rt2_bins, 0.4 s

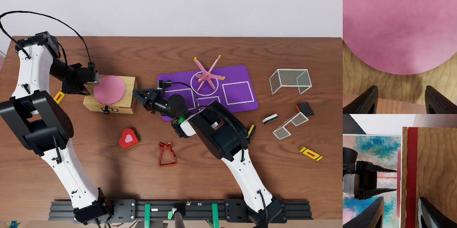R 419 164 77, 45 89 0, 0 0 -100, 33. L 431 350 99, 2 -28 -96, -100 -6 0, 44. Camera 67 36 793, 35 -1 -94, 0 -100 1

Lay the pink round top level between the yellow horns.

0 127 128 127 128 128 128 169 129 110 128 128 128 128 135
